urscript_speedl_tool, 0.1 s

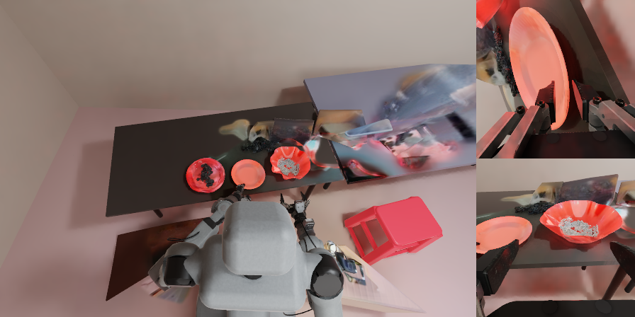R 261 1185 523, -12 29 95, 99 1 12, 100. L 23 1304 612, 28 63 73, -23 78 -58, 21. Camera 1328, 0 85 52, 100 0 0

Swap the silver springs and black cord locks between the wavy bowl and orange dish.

speedl(in_tool([-0.009, 0.027, 0.043, 0.25, -0.23, -0.57]), a=5) # right
rq_move(26) # right
speedl(in_tool([-0.001, -0.008, -0.046, 0.00, 0.00, 0.00]), a=5) # left
rq_move(201) # left
